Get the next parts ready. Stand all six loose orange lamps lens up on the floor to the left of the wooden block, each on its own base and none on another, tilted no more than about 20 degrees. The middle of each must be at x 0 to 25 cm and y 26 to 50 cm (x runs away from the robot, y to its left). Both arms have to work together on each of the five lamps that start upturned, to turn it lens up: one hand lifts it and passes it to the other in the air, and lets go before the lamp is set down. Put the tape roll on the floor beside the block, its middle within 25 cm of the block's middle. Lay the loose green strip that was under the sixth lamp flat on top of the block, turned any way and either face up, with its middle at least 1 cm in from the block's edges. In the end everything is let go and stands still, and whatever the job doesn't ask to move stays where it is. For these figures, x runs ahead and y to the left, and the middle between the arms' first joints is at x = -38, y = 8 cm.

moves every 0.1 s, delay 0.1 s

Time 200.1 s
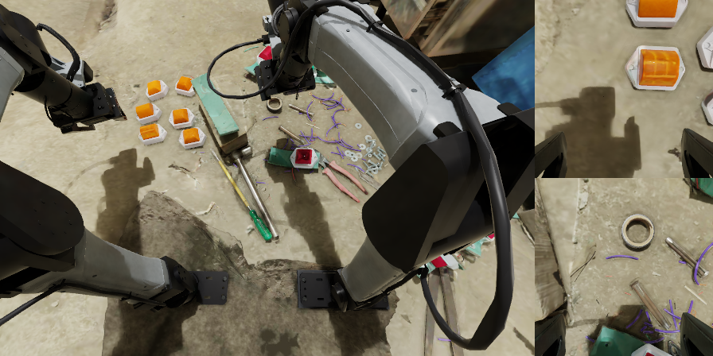C569 R505596345487589544596500529072 L402604327487595528592501539071

L498489502506501501500
L499488504507502501500
L500489504507502501500
L500488504506502501500
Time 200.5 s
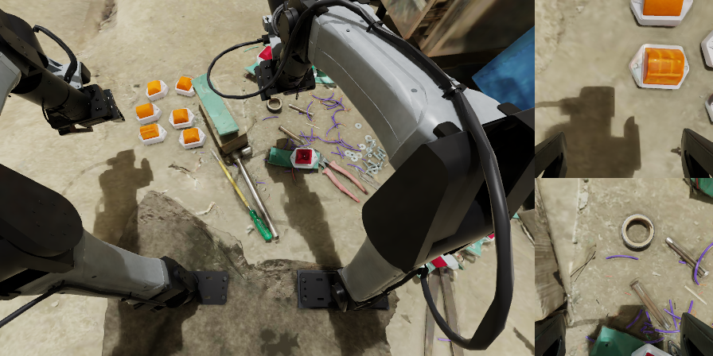C569 R505596345487589544596500529072 L402604326487595529592501539071

L499488504506501501500
L499488504506501501500
L499488504506501501500
L499488504506501501500
L499488504506501501500
L499488504506501501500
L499489503506501501500
L500492503504501501500
